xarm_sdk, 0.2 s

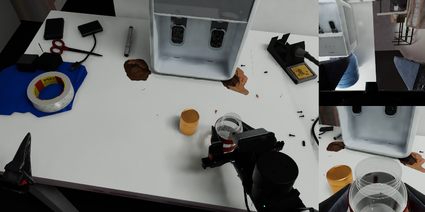R 401 -96 83, 89 40 -23, 41 -91 0, 62. L 244 303 200, 100 -3 0, 3 100 6, 88. Camera 70 -3 611, 56 11 -82, 19 -98 0
right.set_servo_cartesian([400.9, -96.4, 82.8, 179.9, -76.6, 24.1])
right.set_gripper_position(603)
left.set_servo_cartesian([243.8, 303.0, 200.2, 93.5, 86.5, 91.8])
left.set_gripper_position(850)

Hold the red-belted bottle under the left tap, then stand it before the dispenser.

right.set_servo_cartesian([409.7, -98.5, 88.3, 179.4, -76.0, 24.8])
right.set_gripper_position(205)
